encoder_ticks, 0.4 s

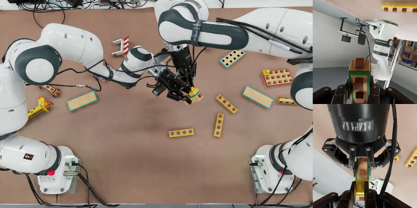R joints 32 25 20 -86 8 73 1, 270 -109 285, -57 -33 -75, 71 -65 -26, 18. L joints -15 45 -38 -103 -71 112 -56, 240 -120 226, -69 -72 -3, 71 -66 -24, 32. Camera -89 23 1038, 35 1 -94, 0 -100 -1
2415,2333,2279,1073,2137,2875,2061,18,1874,2563,1611,870,1235,3321,1410,32

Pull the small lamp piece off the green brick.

2429,2361,2275,1149,2122,2861,2091,0,1847,2580,1617,869,1236,3353,1424,0
